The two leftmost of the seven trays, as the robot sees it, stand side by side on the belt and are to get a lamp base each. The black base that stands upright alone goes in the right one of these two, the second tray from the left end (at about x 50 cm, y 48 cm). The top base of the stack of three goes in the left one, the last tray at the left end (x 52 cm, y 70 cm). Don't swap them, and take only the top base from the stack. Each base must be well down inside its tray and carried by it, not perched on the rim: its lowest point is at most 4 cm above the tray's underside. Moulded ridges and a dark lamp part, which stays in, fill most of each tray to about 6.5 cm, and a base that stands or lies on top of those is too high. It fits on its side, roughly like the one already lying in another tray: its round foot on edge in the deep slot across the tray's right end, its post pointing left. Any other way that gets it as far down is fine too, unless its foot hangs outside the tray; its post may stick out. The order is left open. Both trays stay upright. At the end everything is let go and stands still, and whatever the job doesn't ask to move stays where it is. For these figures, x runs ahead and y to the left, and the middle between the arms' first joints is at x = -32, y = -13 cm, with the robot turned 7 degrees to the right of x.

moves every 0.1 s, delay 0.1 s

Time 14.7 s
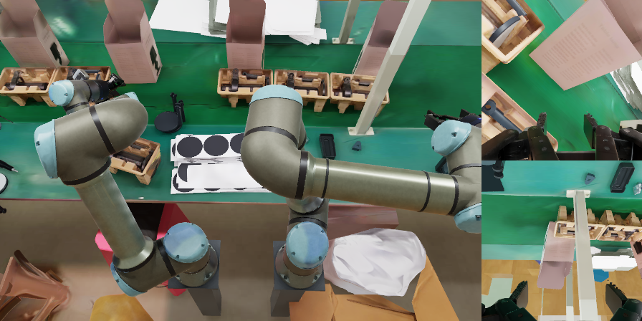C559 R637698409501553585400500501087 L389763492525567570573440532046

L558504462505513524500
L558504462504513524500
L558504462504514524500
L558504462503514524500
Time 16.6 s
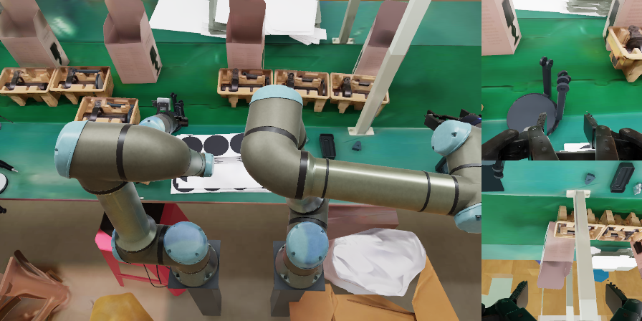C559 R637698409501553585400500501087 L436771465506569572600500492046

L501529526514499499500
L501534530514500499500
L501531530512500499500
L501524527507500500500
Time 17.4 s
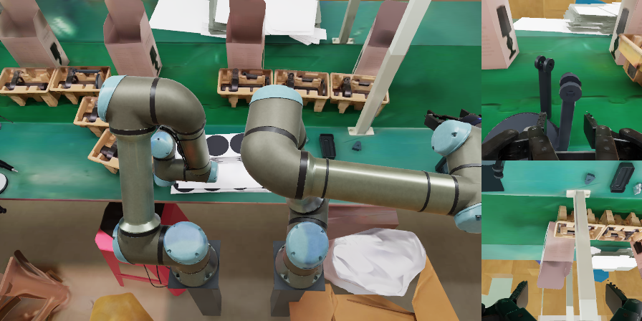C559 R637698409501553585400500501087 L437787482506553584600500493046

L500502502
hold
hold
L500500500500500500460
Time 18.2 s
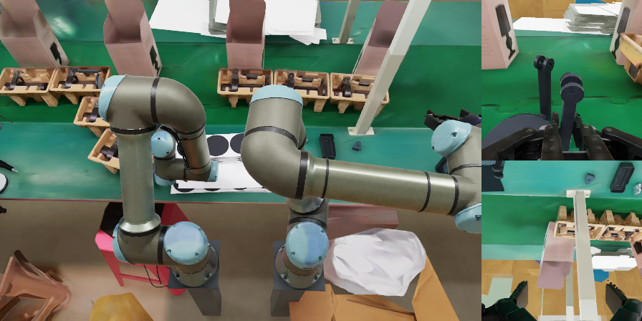C559 R637698409501553585400500501087 L437787482506554584600500493018

L500500500500500500483
L500500500500500500483
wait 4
L500494500
L500488500
L500473500
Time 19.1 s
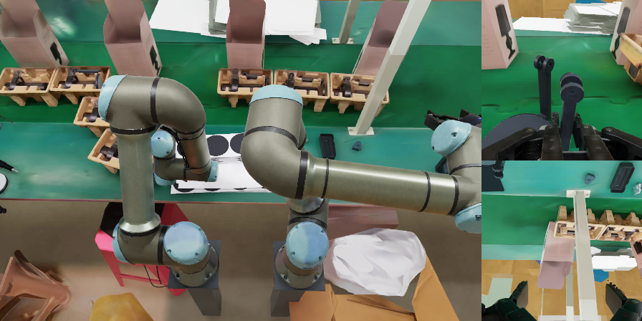C559 R637698409501553585400500501087 L437786482506554584600500493018

L500463500
L496450498
L491445495
L478445486
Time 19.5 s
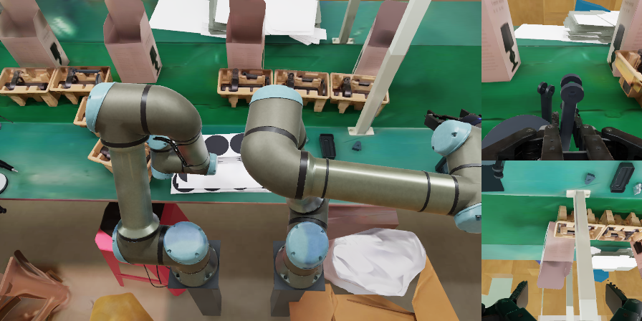C559 R637698409501553585400500501087 L436771482506554584600500493018

L468450480501499500490
L455458472
L450461469
L446467465500499500490
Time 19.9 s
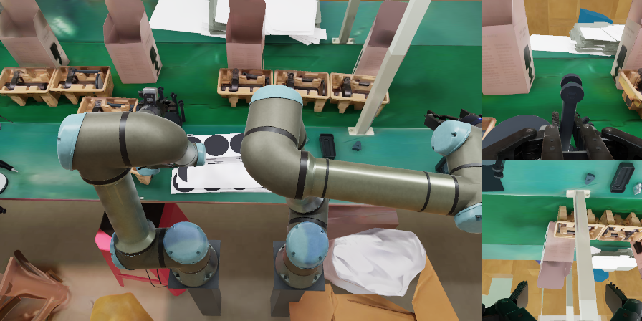C559 R637698409501553585400500501087 L422755473505553584600500494018

L446469466
L444474465500498500490
L442477464
L441487462
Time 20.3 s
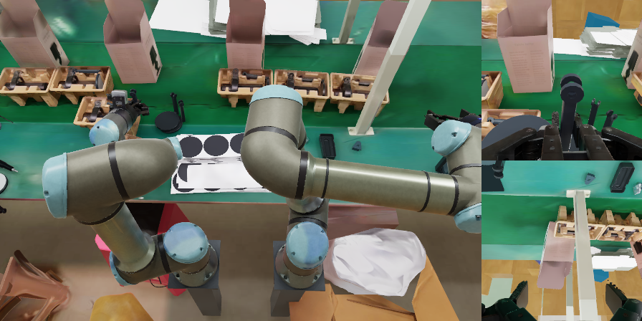C559 R637698409501553585400500501087 L402745460504554584600500496018

L440492462501499500490
L441503463
L442509465500498500490
L443519465
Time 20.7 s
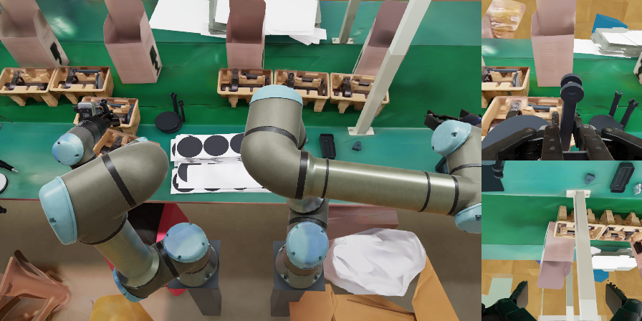C559 R637698409501553585400500501087 L380745447503553585600500497018

L444524465
L445532466501499500490
L447535467
L449539469
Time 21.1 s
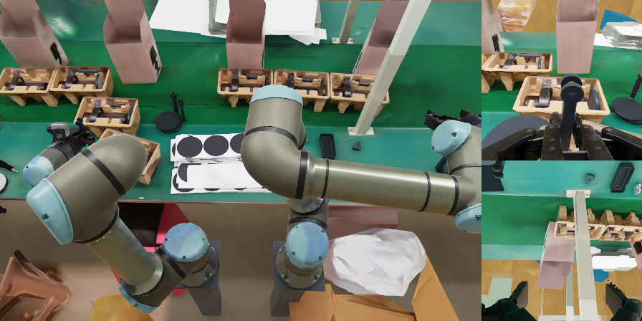C559 R637698409501553585400500501087 L360755435501553585600500499018

L452540469500499500490
L453544471
L454545470
L459546475
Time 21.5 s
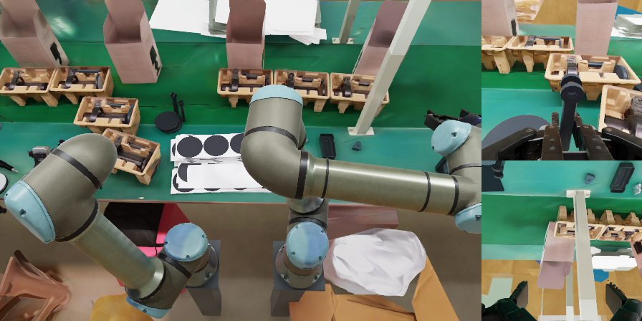C559 R637698409501553585400500501087 L343770424501553585600500499018

L466546478500499500490
L479542487
L487538492
L495527498
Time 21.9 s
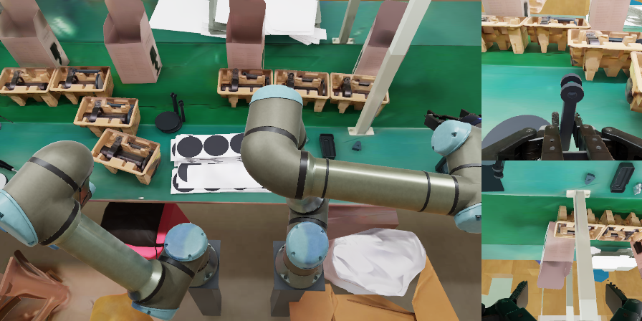C559 R637698409501553585400500501087 L334786418500553585600500500018

L497520499
L500510500
L500507500
L500502500
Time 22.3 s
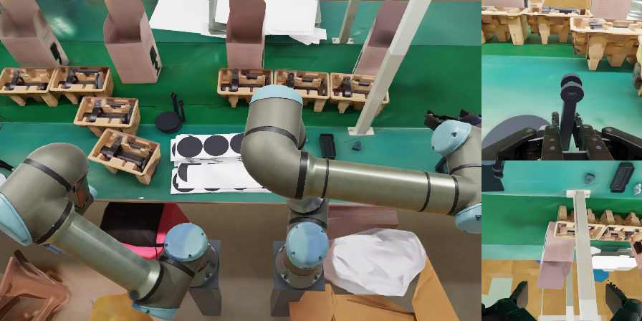C559 R637698409501553585400500501087 L333791418500553585600500500018

hold
hold
hold
L500499501500500500517
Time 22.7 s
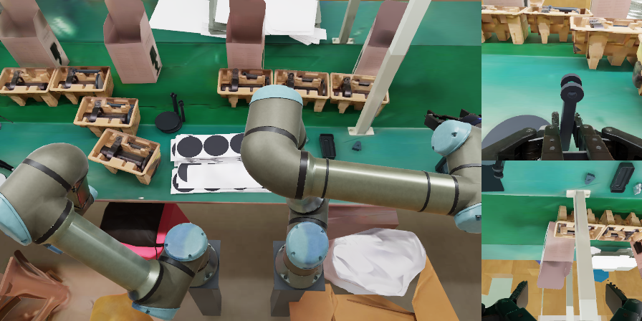C559 R637698409501553585400500501087 L333792418500553585600500500018

L500500501500500500517
L500500501500500500517
L500500500500500500511
hold
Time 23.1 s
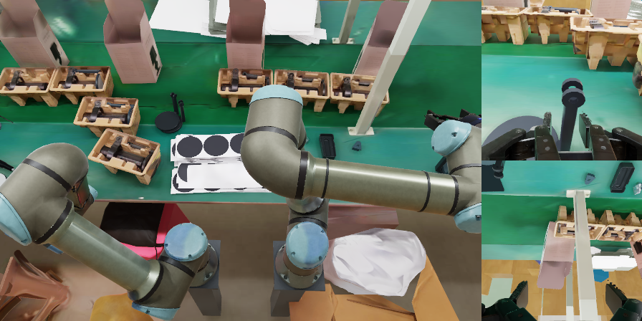C559 R637698409501553585400500501087 L333791418500553585600500500035

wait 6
L500502500502500500500
L499504501505500500500
L499505501512500500500
L499505501516499501500
